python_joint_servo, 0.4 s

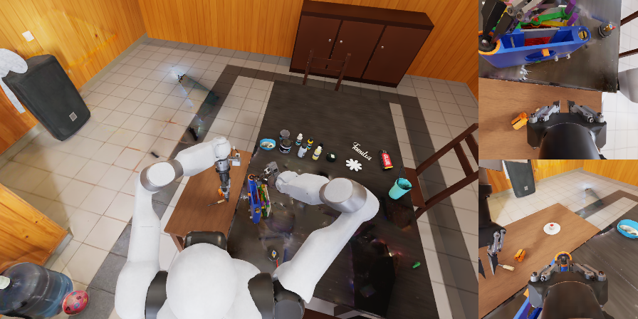R joints -107 -57 45 102 122 0 -11, 602 -157 128, 57 43 -70, 60 -80 0, 14. L joints -47 -86 100 -56 -60 29 83, 484 -23 101, -39 -12 -91, -92 12 38, 17. Camera -119 -62 1162, 63 -1 -77, 1 -100 2
right.servo_j([-1.862, -0.993, 0.793, 1.773, 2.129, -0.003, -0.187])
right.gripper.move(0.014)
left.servo_j([-0.818, -1.501, 1.750, -0.973, -1.049, 0.510, 1.447])
left.gripper.move(0.017)

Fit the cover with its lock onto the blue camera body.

right.servo_j([-1.778, -0.956, 0.757, 1.824, 2.117, -0.026, -0.202])
right.gripper.move(0.012)
left.gripper.move(0.018)
